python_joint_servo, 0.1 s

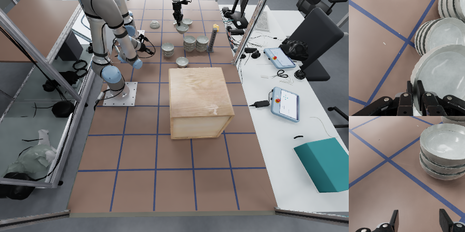R joints 136 -71 151 -215 -92 2, 229 50 85, 50 49 -71, 70 -71 0, 57. L joints -80 -86 -117 -62 75 -24, 486 259 217, 14 -22 -96, 54 -80 26, 10. Camera 415 -1128 997, 2 48 -88, 100 -1 2
right.servo_j([2.382, -1.235, 2.642, -3.758, -1.605, 0.033])
right.gripper.move(0.057)
left.servo_j([-1.390, -1.502, -2.033, -1.074, 1.310, -0.422])
left.gripper.move(0.010)

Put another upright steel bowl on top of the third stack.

right.servo_j([2.382, -1.235, 2.642, -3.757, -1.605, 0.033])
right.gripper.move(0.058)
left.servo_j([-1.537, -1.352, -2.194, -1.080, 1.281, -0.325])
left.gripper.move(0.000)
